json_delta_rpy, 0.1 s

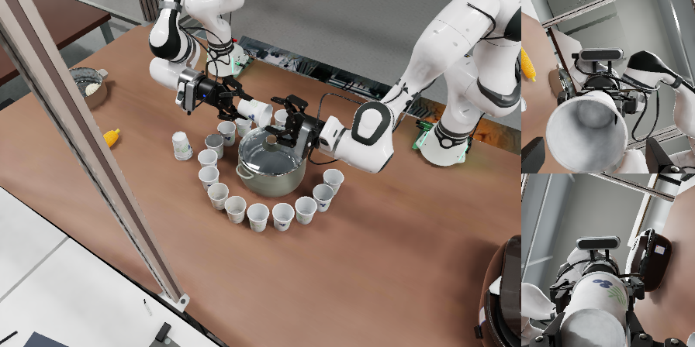R 494 -36 372, 0 100 0, 34 0 -94, 56. L 483 31 377, 1 -100 0, -35 0 94, 89. Camera 1142 422 1090, -51 -33 -80, -53 85 -1

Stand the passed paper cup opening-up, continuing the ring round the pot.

{"right": {"grip": 0.17}, "left": {"position": {"x": 0.3, "y": 0.0, "z": 0.1}}}
